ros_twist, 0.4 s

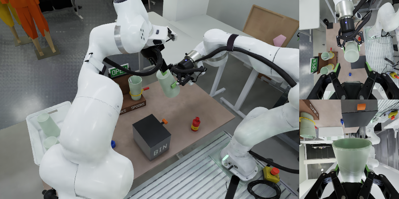R 359 -107 385, -9 95 -30, -100 -8 5, 77. L 360 -61 487, -1 -40 -91, -100 0 1, 83. Camera -182 337 982, 59 -38 -72, -54 -84 1

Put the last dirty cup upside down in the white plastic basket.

right_twist: {linear: {x: -0.008, y: 0.016, z: -0.007}, angular: {x: 0.00, y: 0.00, z: 0.00}}
right_gripper: {position: 0.037}
left_twist: {linear: {x: -0.001, y: -0.010, z: -0.019}, angular: {x: -0.03, y: 0.00, z: 0.00}}
left_gripper: {position: 0.083}
